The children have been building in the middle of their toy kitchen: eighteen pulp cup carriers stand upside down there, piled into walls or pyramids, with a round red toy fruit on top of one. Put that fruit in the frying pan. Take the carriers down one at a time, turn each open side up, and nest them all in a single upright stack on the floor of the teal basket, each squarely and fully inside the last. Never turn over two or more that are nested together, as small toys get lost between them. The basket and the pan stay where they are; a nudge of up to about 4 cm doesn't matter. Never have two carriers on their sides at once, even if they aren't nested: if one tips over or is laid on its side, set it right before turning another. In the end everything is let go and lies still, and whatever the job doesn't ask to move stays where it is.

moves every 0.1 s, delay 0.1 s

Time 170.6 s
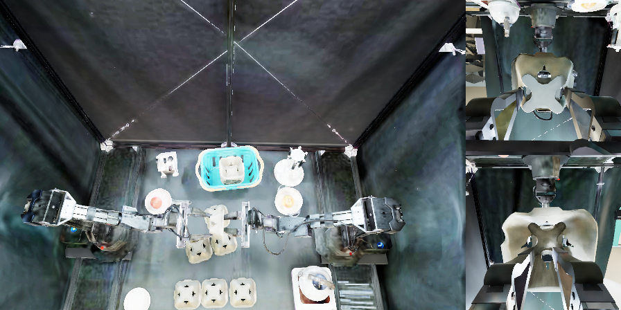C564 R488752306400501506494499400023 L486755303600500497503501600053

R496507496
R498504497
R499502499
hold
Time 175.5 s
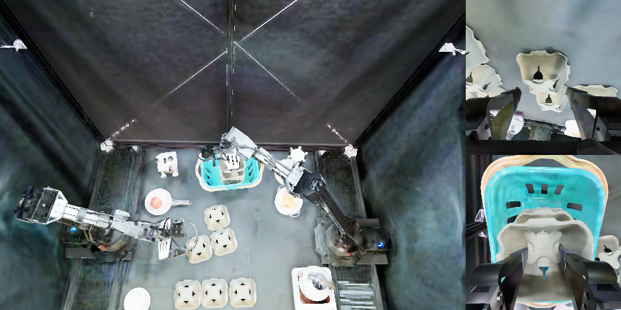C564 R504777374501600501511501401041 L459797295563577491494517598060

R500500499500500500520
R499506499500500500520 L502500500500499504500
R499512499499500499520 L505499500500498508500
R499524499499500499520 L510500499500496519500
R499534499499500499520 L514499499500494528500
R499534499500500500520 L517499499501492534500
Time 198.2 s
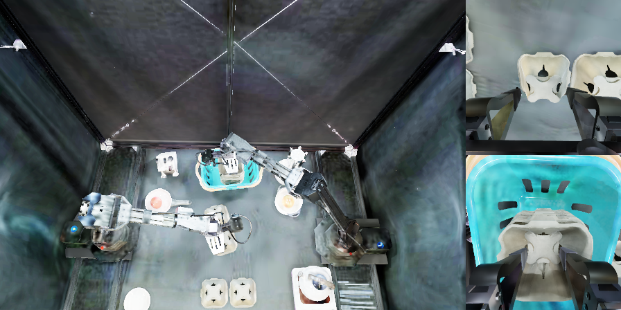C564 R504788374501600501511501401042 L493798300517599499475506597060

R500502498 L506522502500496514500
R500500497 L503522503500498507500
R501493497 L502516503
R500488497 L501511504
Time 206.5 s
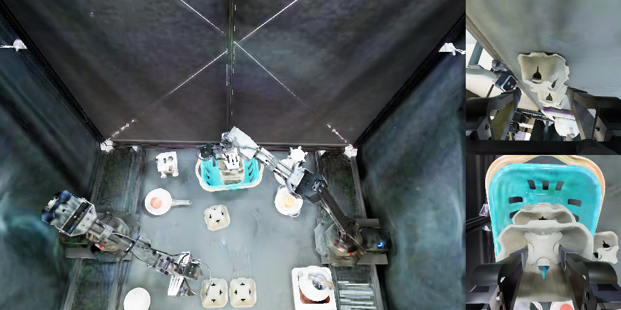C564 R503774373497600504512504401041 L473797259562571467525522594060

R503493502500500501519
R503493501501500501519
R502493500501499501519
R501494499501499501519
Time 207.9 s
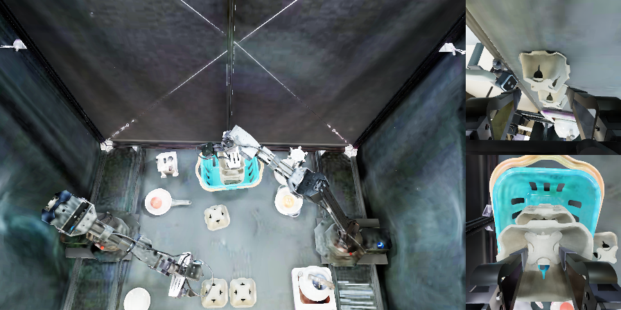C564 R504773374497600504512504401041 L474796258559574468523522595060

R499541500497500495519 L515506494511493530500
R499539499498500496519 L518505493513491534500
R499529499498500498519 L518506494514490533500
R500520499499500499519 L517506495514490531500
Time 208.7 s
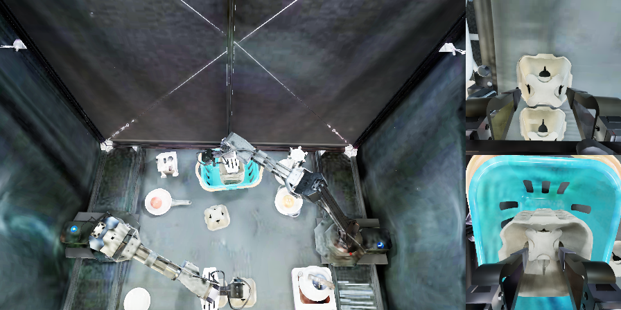C564 R504787374501600501512501401039 L485802251503600498498503600060

R499499499 L503517503501498502500
R499495499 L503512504
R499487499501500501484 L502506503
R499482498501500503484 L501503504
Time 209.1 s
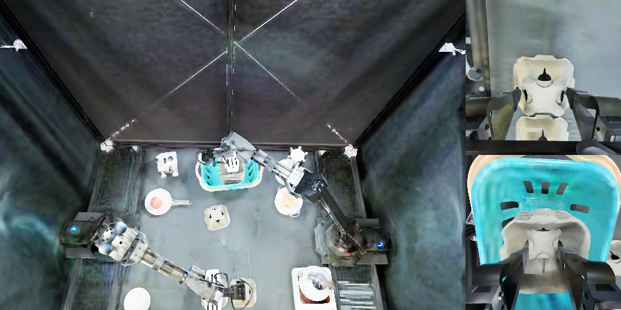C564 R504785374502600501512501401036 L486807251500600499496501600060

R499475495503500506490 L500501504500499501461
R499466492506501510500 L500501504500499501461
R500466487508502513500 L500501504500499501465
R501468484508502515500 L500501504500499501465
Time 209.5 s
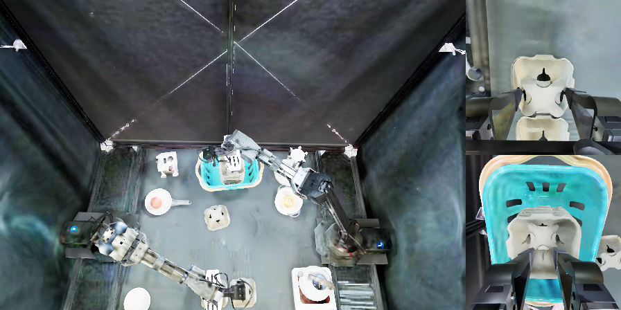C564 R504777373494600505511506401023 L486808251500600499496501600057

R501474477509502518500 L501494505500499500465
R502477473509502520500 L500487505
R503481467509503523500 L500469511499500496490
R503483461509503526500 L501450514496501491490
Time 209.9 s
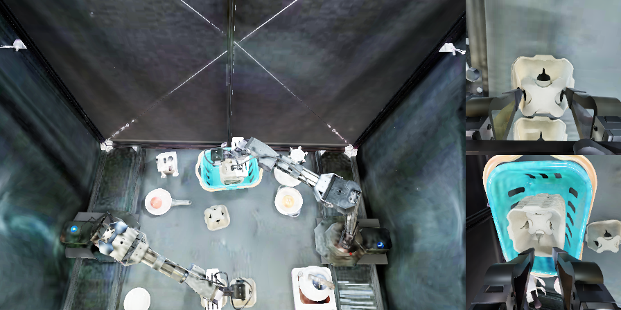C564 R505767367473595518504520402023 L485807252499600499496501600057

R503486456507502529500 L501434526493502482490
R504490453506502529500 L498431537491503475490
R504494453503501529500 L498436545491503468490
R504496452502500529500 L498442548491502465490
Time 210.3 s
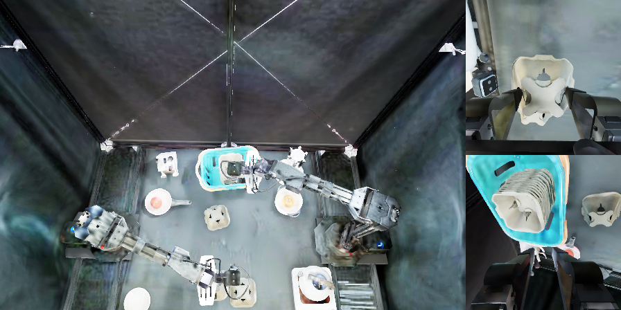C564 R507760353444578528492529405023 L485786261520597491499510600057

R503499452499499529500 L499452547493501463490
R503499450498497529500 L499459546495500461490
R502500450496495528500 L500466544498499460490
R501502449494494527500 L500470543500498459490
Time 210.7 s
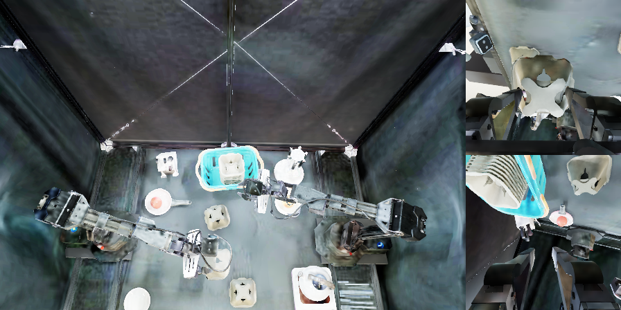C564 R508756336419551528484526405023 L485768278561577483506517598057

R500504450491493526500 L501475541503497459490
R499504449490491526500 L502478540504496459490
R496504448491488524500 L502483534506496463490
R493505446492487523500 L502487532506494466490
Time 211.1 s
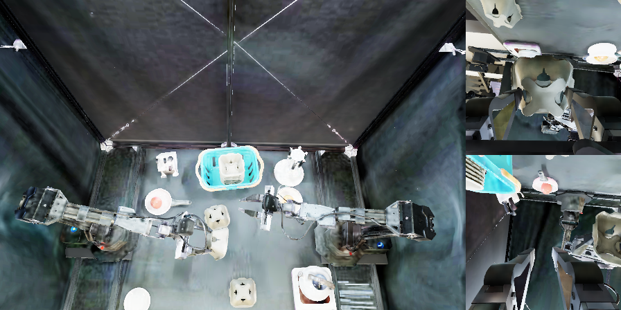C564 R508753320405523520482511402023 L486758292591538487509510599056

R484509455492489516500 L501492526504494472490
R476511463492491512500 L501497522503495478490
R468512478495494505500 L501502514504497486490
R463510489497497502500 L500505509503498491490
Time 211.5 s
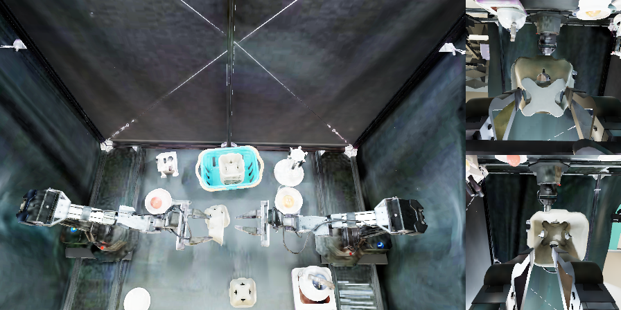C564 R503752306400503507493501400023 L486753301600505495505503600056

R463508496 L500507503502499497490
R466508497 L499509501
R471508496 L499510501
R476508496 L500510500
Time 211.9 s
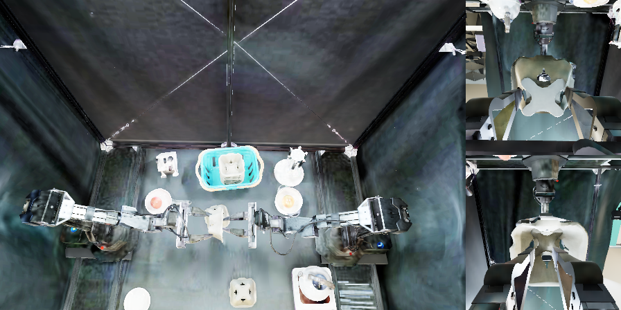C564 R493752305400500506494500400023 L486752303600499496504502600056

R482508496 L500510500
R486509495 L499509500
R491508496 L500507500
R493509496 L500504500
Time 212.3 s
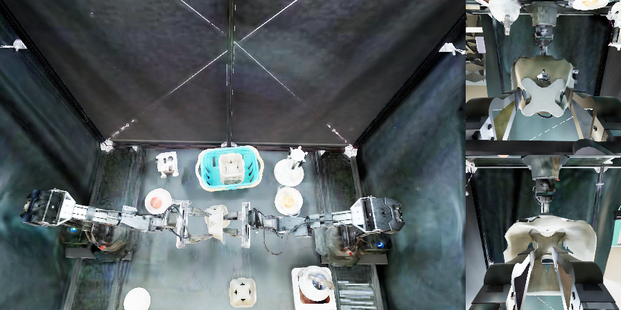C564 R488752306400500506494499400023 L486754303600500496504501600056

R495508496 L500503500
R495509495
R495508495
R496509496
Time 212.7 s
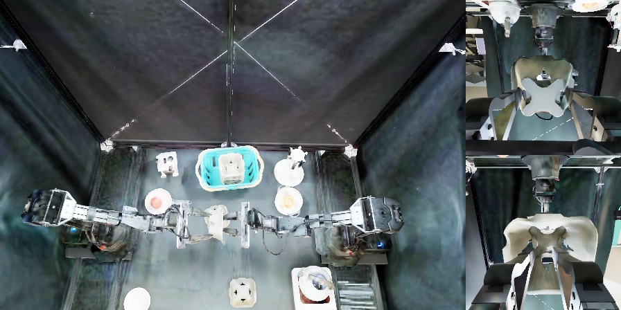C564 R488753306400500506494499400023 L486755303600500497503501600056

R497506496
R498503498
R499501499
hold
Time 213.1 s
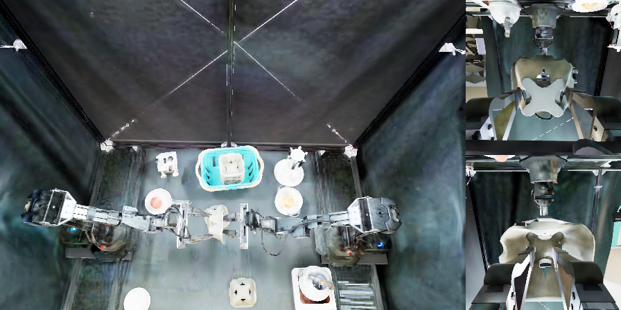C564 R487754305400502505495499400023 L486755303600500497503501600056

hold
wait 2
R500500500500500500538
R500500500500500500538
R500500500500500500526
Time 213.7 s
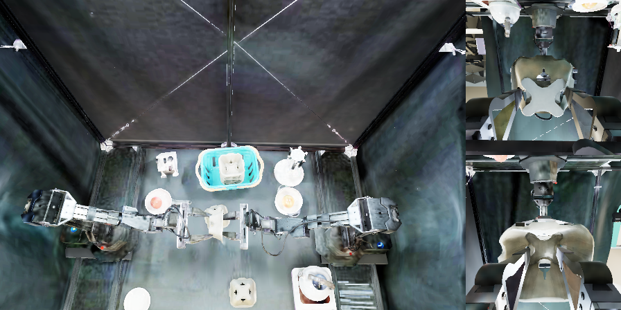C564 R487754304400502505495499400038 L486755303600500497503501600056

R500500501500500500519
R500500501500500500519
R500500501500500500519
R500500501500500500519 L500500499500500500514
R500500500500500500519 L499499499500500499505
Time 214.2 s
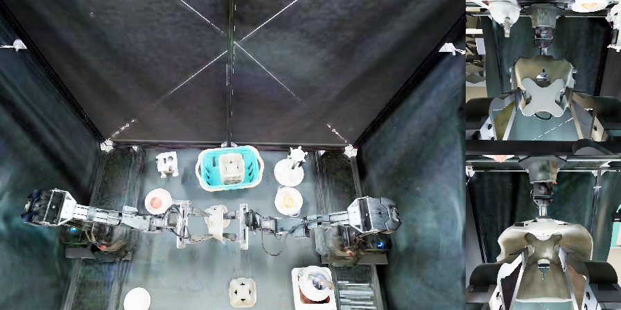C564 R487754304400502505495499400042 L486755303600500497503501600056

R506500503501501499519 L494501498500500500505
R511500507501502498519 L489501498
R521499520504505492519 L483509487499504505500
R527500534507507487519 L480518476497507510500
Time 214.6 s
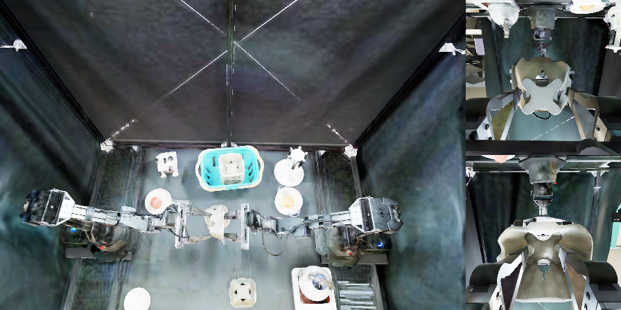C564 R488754305400504505495499400042 L484756303600501497503501600060

R527501551510510478519 L489532462496510518500
R525503560512512471519 L500540453495512523500
R519502564512511466519 L511545447495512526500
R515499564510509465519 L520544445496511527500
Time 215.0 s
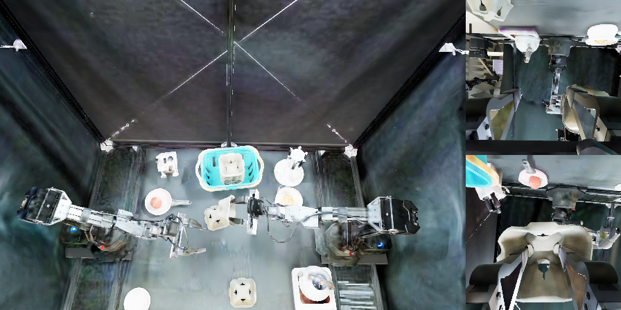C564 R496756321406530518486514402042 L481768291596524485513507599060

R512499563506506464518 L526543445498509526500
R509502562502505463518 L528541446499508526500
R507506560499503462518 L527536450499506523500
R506506559498501461518 L526531455500504520500
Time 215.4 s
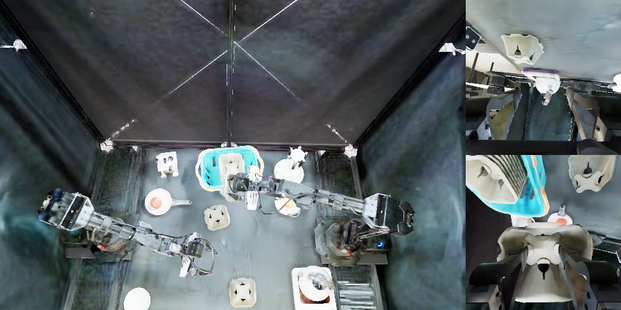C564 R500757343429565527488527404042 L488785273581553475520515597060

R506508558495499462518 L523524463501503515500
R506511556492497462518 L520518468501502512500
R505513548489497466518 L515509477500501508500
R505514541488497469518 L512503484500501504500
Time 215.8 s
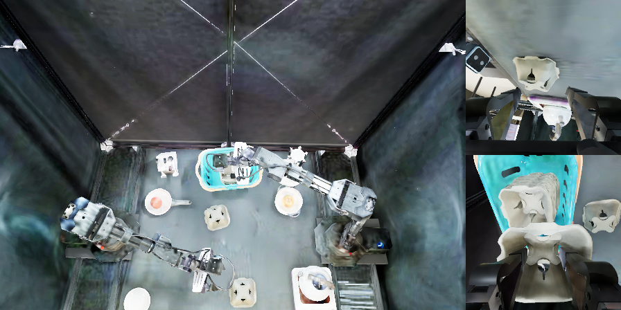C564 R502761362466592520502522402042 L495796262567569474520518596060

R505516529489497477518 L508496490
R504517521491497483518 L506493493
R504512513494498491518 L505491494
R504508507497499496518 L504491494
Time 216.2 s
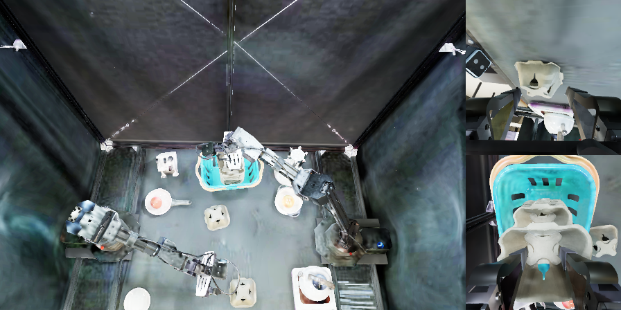C564 R503769372493600507509507401042 L496798260564572474519518596060

R503501503499499499518 L504491495
R502496501500499500518 L504491495
R503494501500499501518 L503492495
R503493500500499501518 L502494497
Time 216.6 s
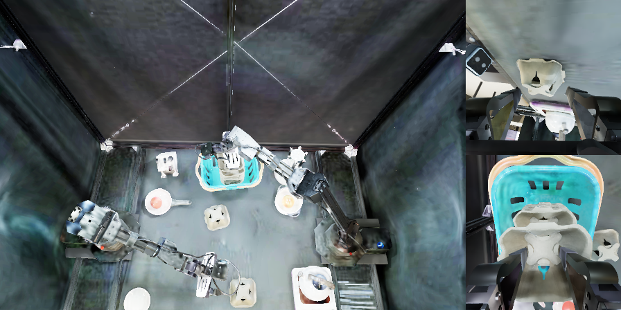C564 R503772373496600505509505401043 L497797259565571473520518596060

R503493500500499501518 L501496499
R503493500500499501518 L501497500
R503493500500499501518 L501497500
R503493500500500501518 L501497501
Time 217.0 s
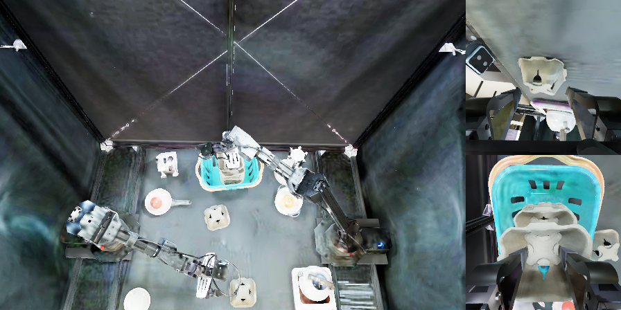C564 R503772373496600505510505401043 L497796259565571473520519596060

R502494500500500500518 L501497501
R501496499500500500518 L501497501
R500498500500500500518 L500499500
R499499501500500501518
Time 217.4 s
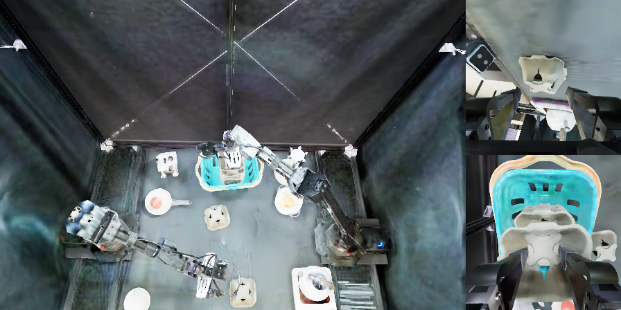C564 R504771373496600504510505401043 L497796259565571473520519596060

R499498500501500501518
R499499500500500501518
R500500500500500500518
R500501500500500499518
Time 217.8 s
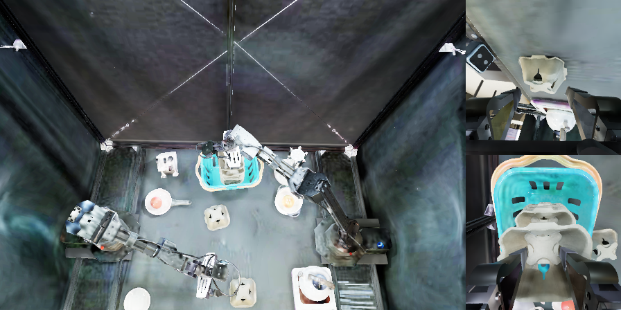C564 R503770373495600505510505401043 L497796259565571473520519596060

R500501500500500500518
R499501500500500500518
R500503500500500500518
R501502500500500499518
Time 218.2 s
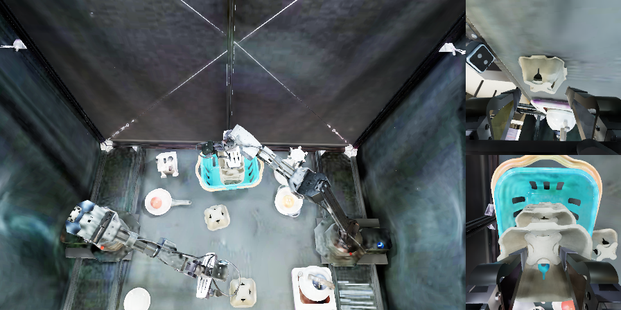C564 R503770373495600505510505401043 L497796259565571473520519596060

R500501500500500499518
R500500500500500500518
R499500500500500500518
R499502500500500500518
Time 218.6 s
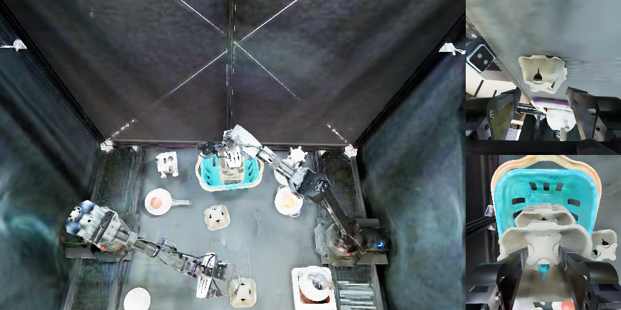C564 R504770373495600505510505401043 L497796259565571473520519596060

R500501499500500500518
R500501500500500500518
R500501499500500500518
R500500499500500500518
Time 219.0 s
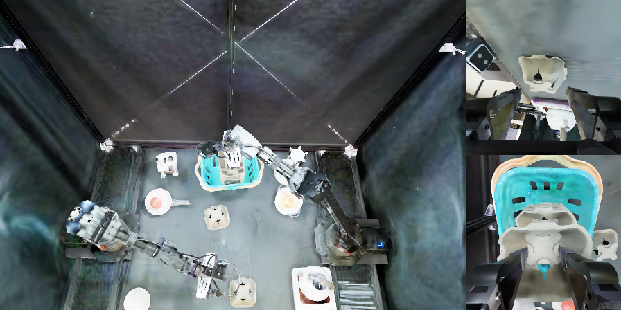C564 R503770374495600505510505401043 L497796259565571473520519596060

R500500499500500500518
R500500499500500500518
R500500500500500500518
R500499500500500500518
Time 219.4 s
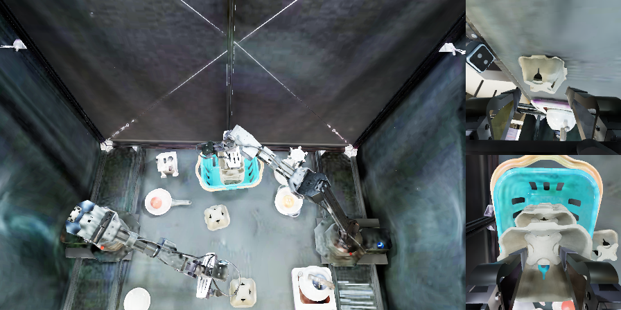C564 R504771374495600505510505401043 L497796259565571473520519596060

R500499499500499500518
R500499499500500500518
R500504500499500499518 L502500499501499504500
R499509500499500498518 L504501499502499507500
R499521500497500496518 L512501496504497516500
R499534501496500494518 L517504494505495523500
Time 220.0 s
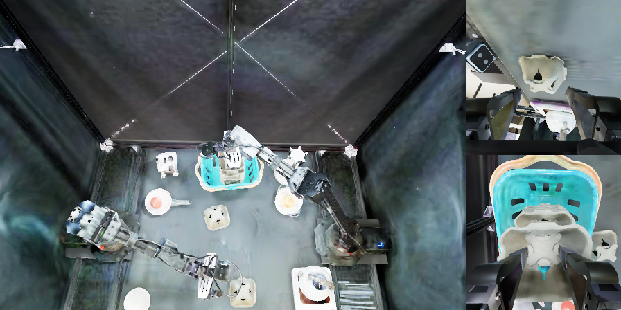C564 R504771373496600504510504401043 L498795258562574474518518597060

R499537501496500494518 L522506492508493531500
R500536500497500496518 L524505492509491535500
R500528500498500498518 L524506493510490534500
R500522500499500498518 L523506495510490532500
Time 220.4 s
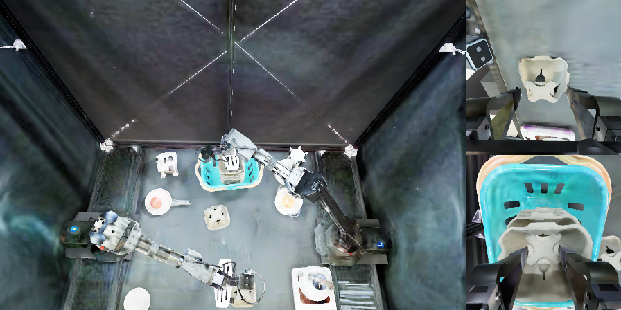C564 R504781373501600501510501401043 L506797254532594486506513599060

R500511499499499499496 L519512497509492526500
R500506499 L515518499508493522500
R501504499 L509521502505495513500
R500503499 L505520504503496506500
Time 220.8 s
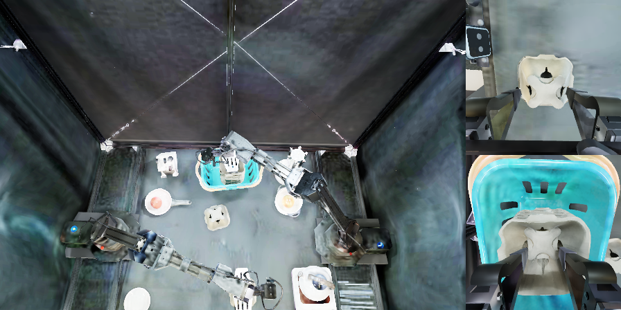C564 R504784373502600501511500401040 L512803251503600498497502600060

R500496500 L504514505501497502500
R500488499500500500500 L504509505
R500482499502500503482 L502505504
R500482498503501504482 L501502502
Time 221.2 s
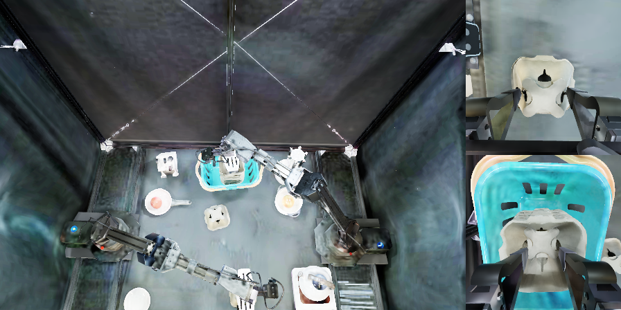C564 R504782373502600500511500401037 L513808251499600500496500600060

R499478497504501506490 L501499501500498500461
R500476496504501507500 L501499502500498500461
R500478494504501508500 L501500502500498500463
R501478491505501508500 L501500502500498500463
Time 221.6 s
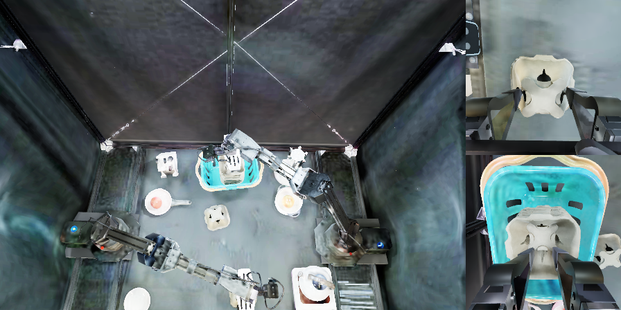C564 R504776373495600504510505401023 L514808251499600500495500600058

R500480487506502510500 L500493502500499500463
R500483484507502512500 L500486503
R501483483507502514500 L496467509498500495490
R501484483507502514500 L493451514496501491490
